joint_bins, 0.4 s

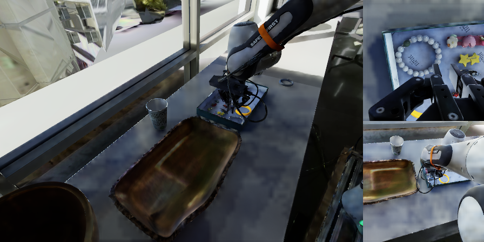R joints 16 13 -22 -131 7 144 76, 526 -51 49, -1 0 -100, 100 6 -1, 19. Camera 203 568 574, 54 -53 -66, -72 -69 -4

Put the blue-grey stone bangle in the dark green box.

118 126 119 131 129 123 109 74
